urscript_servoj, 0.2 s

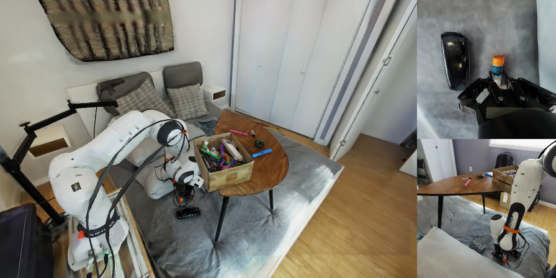R joints 10 66 6 -112 2 166 22, 429 143 -445, -21 4 -98, 16 99 0, 28. Camera 135 -536 575, 47 66 -58, 81 -58 0
servoj([0.1811, 1.1464, 0.1040, -1.9634, 0.0423, 2.9041, 0.3826])
rq_move(172)

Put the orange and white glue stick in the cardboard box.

servoj([0.2072, 0.9260, 0.1053, -2.1316, 0.0338, 2.8533, 0.3966])
rq_move(254)
